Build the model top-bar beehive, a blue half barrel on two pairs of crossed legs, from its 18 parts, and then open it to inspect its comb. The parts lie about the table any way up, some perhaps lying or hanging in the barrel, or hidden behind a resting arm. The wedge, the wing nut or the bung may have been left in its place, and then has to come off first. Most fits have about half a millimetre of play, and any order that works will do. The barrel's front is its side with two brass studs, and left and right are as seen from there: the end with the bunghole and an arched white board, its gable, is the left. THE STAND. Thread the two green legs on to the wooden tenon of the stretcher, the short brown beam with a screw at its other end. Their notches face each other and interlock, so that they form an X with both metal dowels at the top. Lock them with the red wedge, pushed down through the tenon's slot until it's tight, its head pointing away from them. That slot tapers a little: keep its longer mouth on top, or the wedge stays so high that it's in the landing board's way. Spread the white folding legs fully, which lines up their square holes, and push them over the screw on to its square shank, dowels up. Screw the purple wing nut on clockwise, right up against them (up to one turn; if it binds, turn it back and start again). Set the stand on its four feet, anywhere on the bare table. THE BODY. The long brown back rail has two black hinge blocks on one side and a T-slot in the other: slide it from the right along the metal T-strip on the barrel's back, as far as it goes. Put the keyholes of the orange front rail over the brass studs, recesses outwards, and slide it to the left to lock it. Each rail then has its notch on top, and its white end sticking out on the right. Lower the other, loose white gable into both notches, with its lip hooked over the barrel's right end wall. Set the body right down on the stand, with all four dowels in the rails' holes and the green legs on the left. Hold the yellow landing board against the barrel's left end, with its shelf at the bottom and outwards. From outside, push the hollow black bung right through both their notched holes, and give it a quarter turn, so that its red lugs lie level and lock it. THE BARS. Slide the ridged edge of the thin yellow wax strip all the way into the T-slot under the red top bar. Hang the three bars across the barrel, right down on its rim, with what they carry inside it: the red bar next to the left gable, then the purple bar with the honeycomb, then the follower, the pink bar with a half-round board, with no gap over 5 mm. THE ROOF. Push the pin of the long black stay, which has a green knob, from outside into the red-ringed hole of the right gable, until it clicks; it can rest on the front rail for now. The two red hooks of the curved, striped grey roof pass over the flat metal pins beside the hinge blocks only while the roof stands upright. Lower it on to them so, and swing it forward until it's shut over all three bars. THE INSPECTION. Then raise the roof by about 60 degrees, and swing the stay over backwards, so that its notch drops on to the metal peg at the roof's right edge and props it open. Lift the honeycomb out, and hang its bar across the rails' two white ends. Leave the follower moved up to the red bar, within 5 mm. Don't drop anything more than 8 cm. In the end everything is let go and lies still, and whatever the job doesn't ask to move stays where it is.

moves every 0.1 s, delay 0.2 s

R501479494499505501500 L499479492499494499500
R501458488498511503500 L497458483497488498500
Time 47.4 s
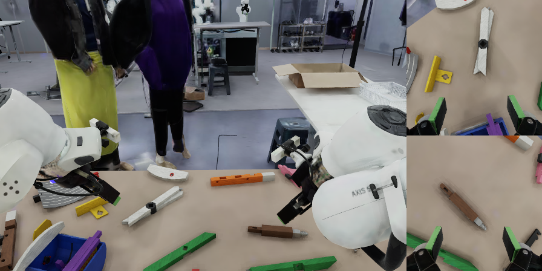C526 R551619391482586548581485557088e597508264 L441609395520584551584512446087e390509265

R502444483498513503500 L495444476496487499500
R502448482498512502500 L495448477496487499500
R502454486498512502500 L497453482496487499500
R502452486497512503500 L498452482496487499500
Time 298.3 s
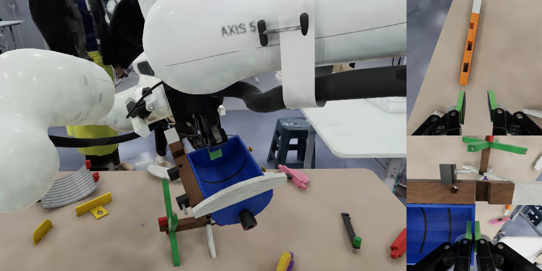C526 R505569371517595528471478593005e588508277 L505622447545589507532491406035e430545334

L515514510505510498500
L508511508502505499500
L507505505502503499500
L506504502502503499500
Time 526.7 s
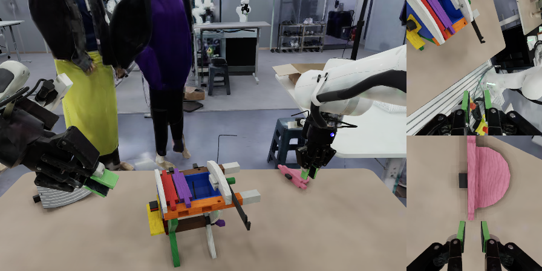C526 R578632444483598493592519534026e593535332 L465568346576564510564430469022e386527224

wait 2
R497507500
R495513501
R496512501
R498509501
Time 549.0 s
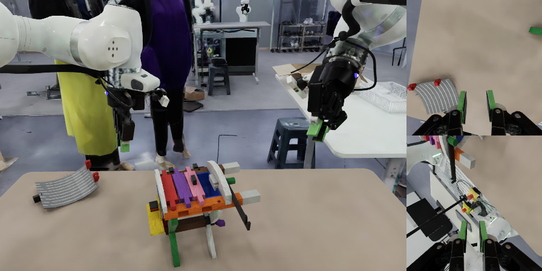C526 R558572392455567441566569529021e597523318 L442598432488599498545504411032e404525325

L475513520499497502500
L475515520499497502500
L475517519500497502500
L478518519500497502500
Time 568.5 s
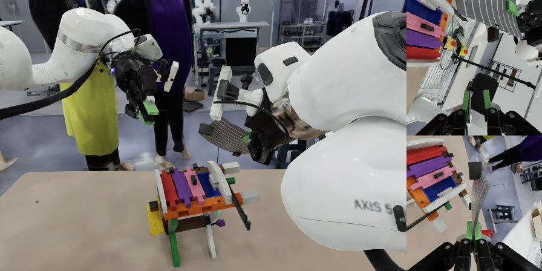C526 R520565382474564572534436569004e592516234 L473559393543545421542413473021e401541341

R482494514491504507497 L478489494511492497500
R472493514488505509497 L488495504512492495500
R478494512491502506497 L489495504508494496500
R478493510492501504497 L494493508507494498500
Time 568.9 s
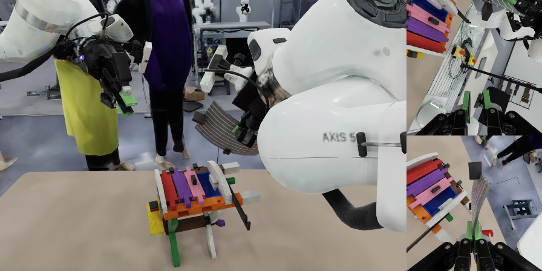C526 R513563388470570564547452574004e590512244 L463554393554555437541417463021e395525327

R472494503491501506497 L508498521508494497500
R463492504490500506497 L507498526509493496500
R479494507494500504497 L502496513506496498500
R486498503496500502497 L504500506503498499500
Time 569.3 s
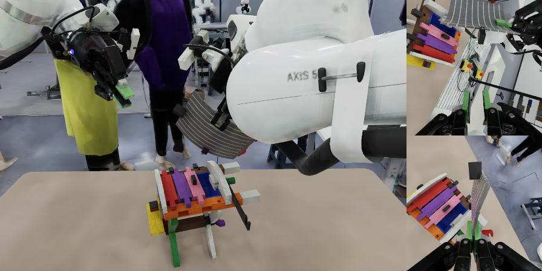C526 R502560390465575556551465579004e588510253 L462551399561560449542420456021e394522322

R484497498496499502497 L506503504502498499500
R479496499495499503497 L506504505503498499500
R485497503496499503497 L504502503502498499500
R489498502497499502497 L504501502502499500500
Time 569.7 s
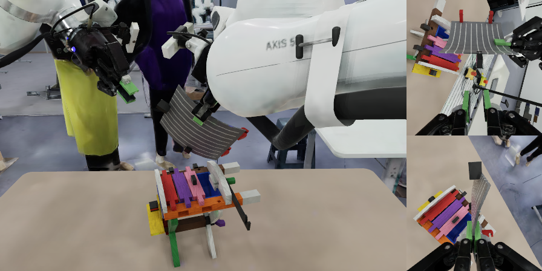C526 R495559391462577551551472581004e587509259 L464551402564561453542422454021e394521321

R490498499 L504502502
R491498500498500501497 L503502502501499500500
R492499501 L502502502
R492499501498500500497 L502502502501498499500
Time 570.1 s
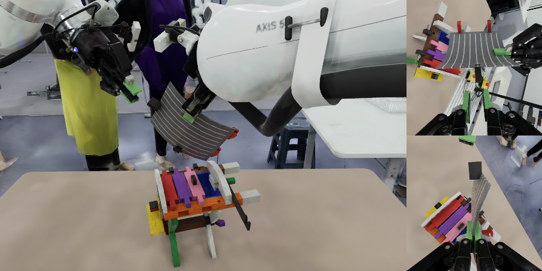C526 R492558391459577548551476582004e587508263 L465551402564562455542423453021e394521320

R492499501498500501497 L503502501
R495499502 L502501500
R498500502
hold
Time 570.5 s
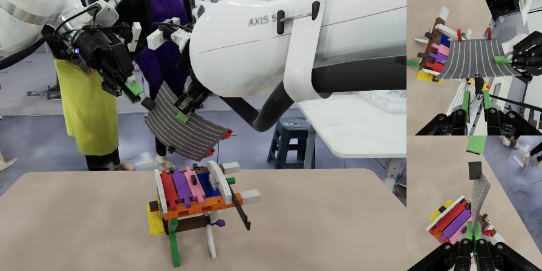C526 R489558391458578547552478583004e587508264 L466552403565562456542423452021e394520320

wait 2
L506504497
L510506494
L510506495
L506505496
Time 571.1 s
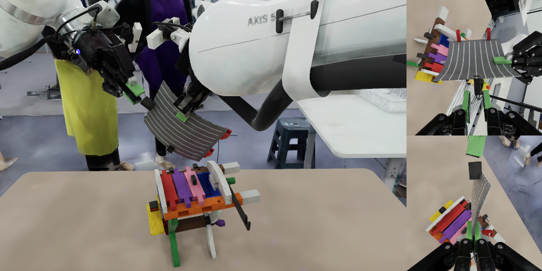C526 R489558391458578547552478583004e586508265 L468553402565562456542422453021e395520319

L504505497
L506505496
L504503497
L503503497
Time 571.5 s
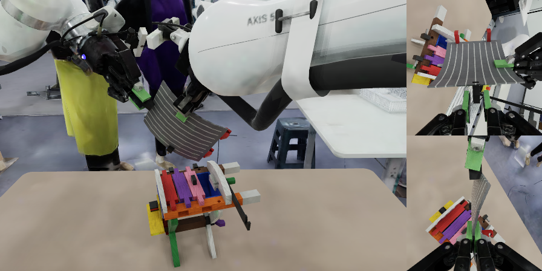C526 R489558391458578547552478583004e586508265 L470555401565562457542423453021e395519317

L504504497
L505505497
L505504498
L502502499
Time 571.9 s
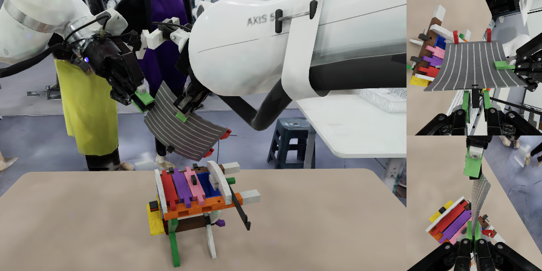C526 R489558391458578547552478583004e586508265 L472556400565562457542423453021e396518317

hold
L500500499501500500480
L500500499501500500480
L500500499500500501483
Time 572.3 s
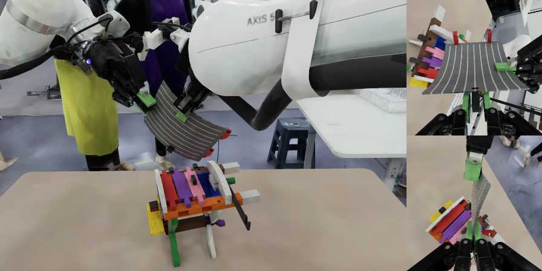C526 R489558391458578547552478583004e586508265 L472557399565562457542423452018e396518316

L501500499500500500490
L501500499500500500490
L501500499500500500490
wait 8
R500500500500500500514
R500500500500500500510
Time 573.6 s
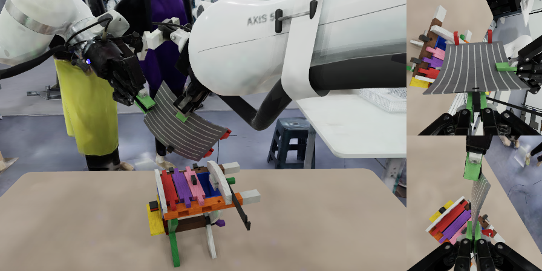C526 R489558391458578547552478583004e586508265 L472557399565563458542423452011e396518315

R500500500500500500509
L497501503
L496501503
hold
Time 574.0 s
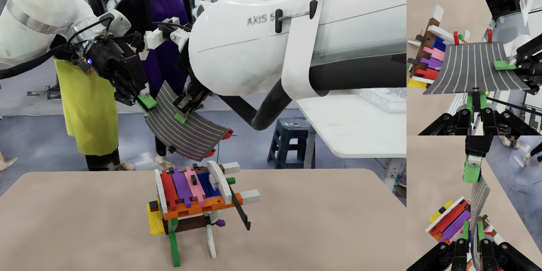C526 R489558391458578547552478583013e586508265 L472557399565562457542423452011e396518315

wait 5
R500500500
R503494497
R506488493
R509484490
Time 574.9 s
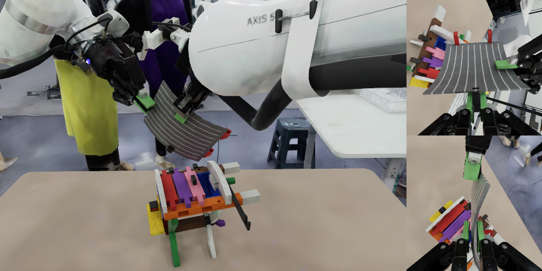C526 R489557391459578547552478583013e587508264 L472557399565563457542423452011e396518315

R509485489
R508487491
R508486491
R505491493
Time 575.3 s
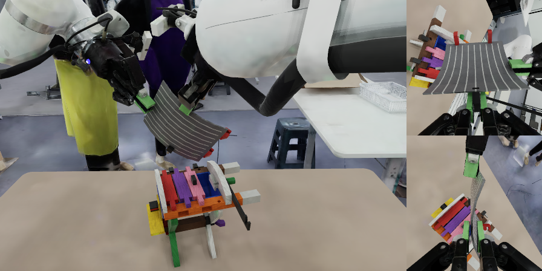C526 R493551388459578547552478582013e588509260 L472557399565563457542423452011e396518315

R502497496
hold
hold
hold
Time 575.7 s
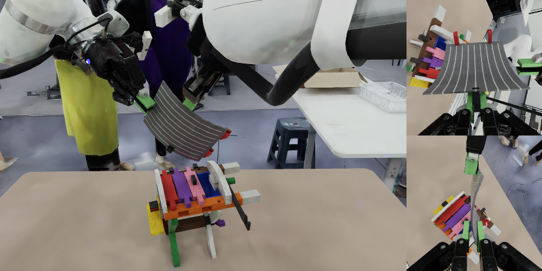C526 R494549386459578547552478583013e589509257 L472557399565563457542423452011e396518315

hold
hold
hold
R515500500 L501500501503504501490
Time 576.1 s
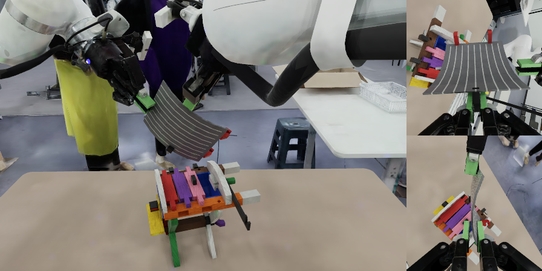C526 R494549386459578547552478583013e589509256 L472557399565563457542423452011e396518316

R530500500 L501499502507507501490
R539500498 L502498503509509501490
R523500496 L501499502506505501490
R522501497 L500500502505506501490
R529501499 L501500502507508501490
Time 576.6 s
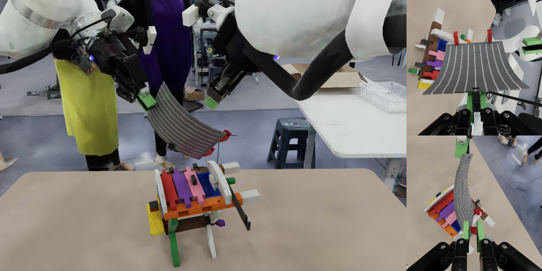C526 R506549386458578547552478583013e592510252 L473556400560568458538429441011e397519318

R539500498 L501499503508509501490
R523499496 L501499502505505501490
R521500497 L500499502505505501490
R528501499 L501499502507508500490
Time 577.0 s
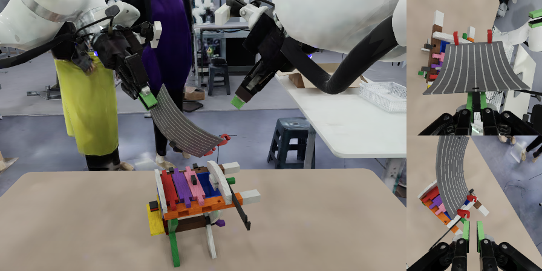C526 R518549385458578547552478583013e595511247 L473556401555573458532436431011e399520319

R540500498 L502498502508509501490
R524500497 L501499502505506501490
R521500497 L500499503505506501490
R527501499 L501499502507508500490
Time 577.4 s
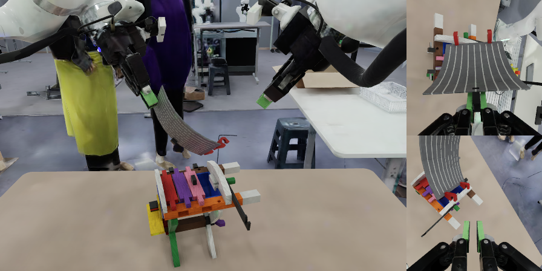C526 R530549385458578547552478583013e598512243 L473556402550577460525443422011e400521321

R539500498 L502498502508509501490
R525500497 L501499501505506501490
R507500498 L500499503507509501490
R498501500 L501498505510513501490
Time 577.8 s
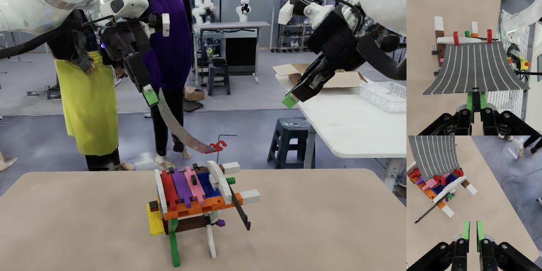C526 R542549385458578547552478583013e600514240 L474555402544581462517451415011e401522322

L503496505512515502490
L503496504511515502490
L500498505511515502490
L501497505511516502490
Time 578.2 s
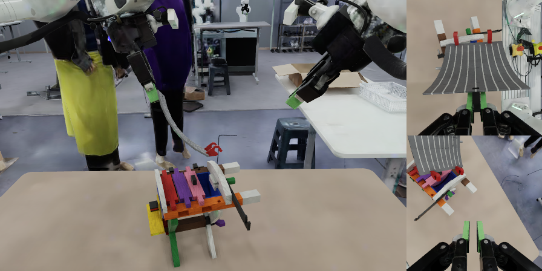C526 R541549385458578547552478583013e600514239 L475554404535588467499465406011e404524324

L502497504510516503490
L502497504510515503490
L502497505510516502490
L501497505510516502490
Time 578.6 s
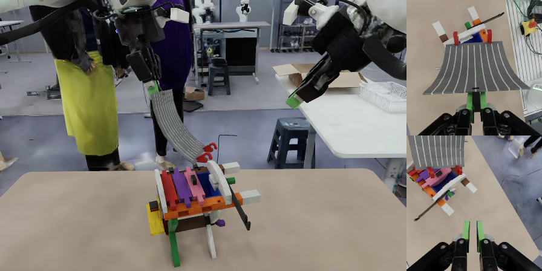C526 R541549385458578547552478583013e600514239 L475553406526593473480478404011e407525325

L502497505510516503490
L503498505510516503490
L503497505510516503490
L501497505510516503490
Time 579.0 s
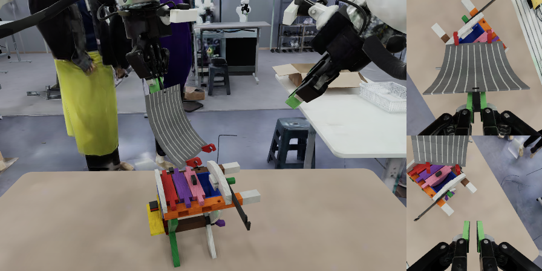C526 R541549385458578547552478583013e600514239 L476552408516597483455492411011e410525324

L501497504510516504490
L502498504509516504490
L503498504509516504490
L502498506509516504490
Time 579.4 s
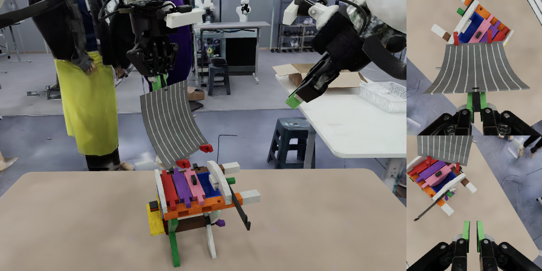C526 R541549385458578547552478583013e600514239 L477550410509599494435501424011e412524321

L501498505509517505490
L501498504509517505490
L502499505509516505490
L502499505509516505490
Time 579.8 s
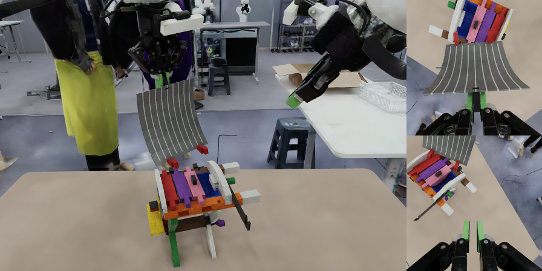C526 R541549385458578547552478583013e600514239 L479549412502600505418504442011e412522317

L503499506508516505490
L503499507508516505490
L506502512508515506490
L509504515507514505490
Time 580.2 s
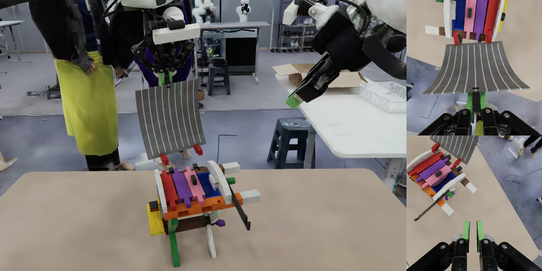C526 R541549385458578547552478583013e600514239 L480549415498599517407504464011e412519314

L508504511504508503490
L503507506502503501490
L501508502
L502511502
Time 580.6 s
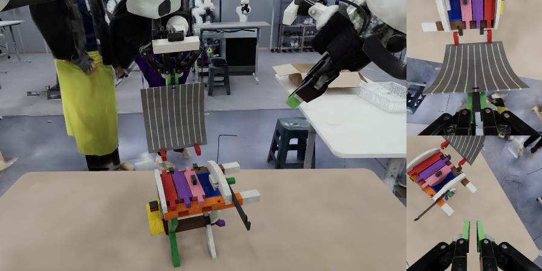C526 R541549385458578547552478583013e600514239 L483550419495597523403501476011e413520314

L501509503
L501507502
L501507502
L501507502
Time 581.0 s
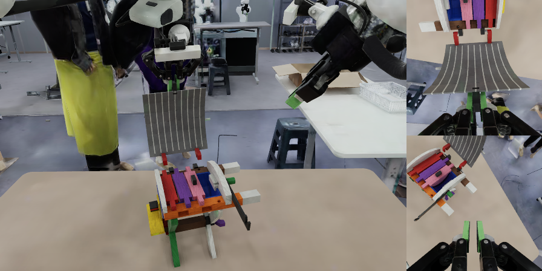C526 R541549385458578547552478583013e600514239 L483554420495597524403501476011e413519314

L501507502
L501504501
L501502501
hold
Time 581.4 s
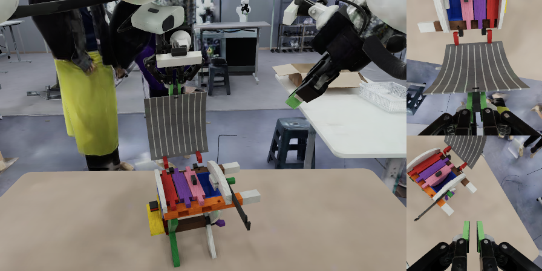C526 R541549385458578547552478583013e600514239 L484557420495597524403501476011e413519314

hold
hold
L500502501
L499505501
L499505501
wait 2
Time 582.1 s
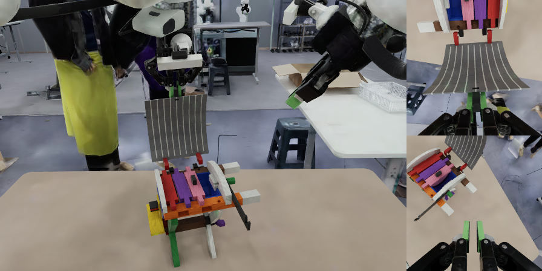C526 R541549385458578547552478583013e600514239 L484559421495597524403501476011e412519314

hold
hold
hold
hold
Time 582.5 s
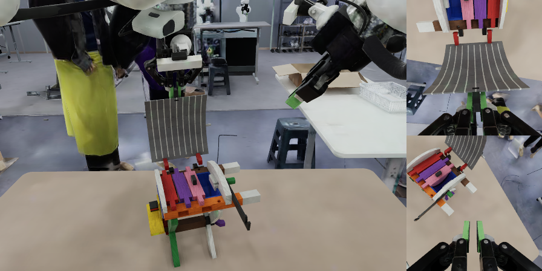C526 R541549385458578547552478583013e600514239 L484558421495597524403501476011e412519314

hold
L500500499499499500490
hold
hold
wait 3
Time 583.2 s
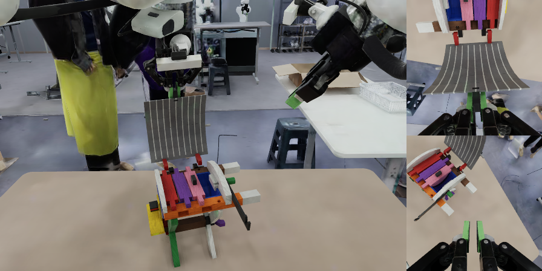C526 R541549385458578547552478583013e600514239 L483558420495597524403501476011e412519314

hold
hold
L500500501
L500500502500501501490
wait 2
